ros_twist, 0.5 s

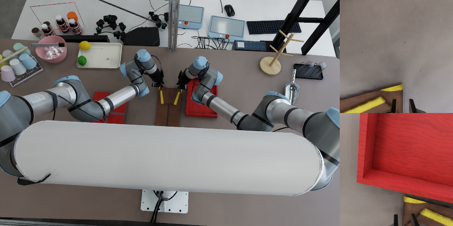R 650 -54 40, 0 35 -94, -98 -20 -7, 26. L 655 63 39, -5 -35 -94, 95 -32 7, 24. Camera -140 -2 1443, 39 0 -92, 4 -100 2

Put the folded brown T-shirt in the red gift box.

right_twist: {linear: {x: -0.001, y: 0.000, z: -0.002}, angular: {x: 0.00, y: 0.00, z: -0.01}}
right_gripper: {position: 0.000}
left_twist: {linear: {x: 0.000, y: 0.001, z: -0.002}, angular: {x: 0.00, y: 0.00, z: -0.01}}
left_gripper: {position: 0.000}
